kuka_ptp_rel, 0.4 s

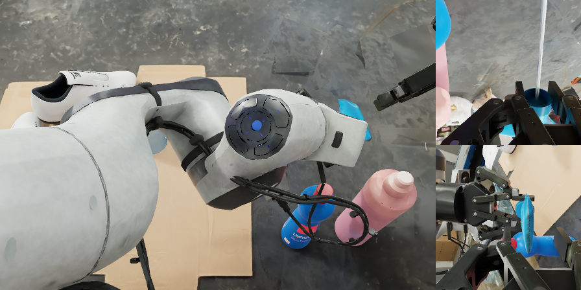R joints -4 17 -25 -107 50 73 110, 490 -316 319, -20 88 -44, 41 -33 -85, 52. L joints -26 14 -19 -124 24 178 6, 473 -224 268, 42 -50 -76, 90 34 27, 32. Camera 125 0 855, 49 -4 -87, -8 -100 0

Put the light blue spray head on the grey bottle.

R: PTP_REL {A1 0.20, A2 0.10, A3 -0.19, A4 0.03, A5 0.10, A6 -0.06, A7 0.02}
R: GRIP(52.4)
L: PTP_REL {A1 0.26, A2 0.02, A3 -0.29, A4 0.01, A5 0.52, A6 -0.02, A7 -0.53}
L: GRIP(0.3)
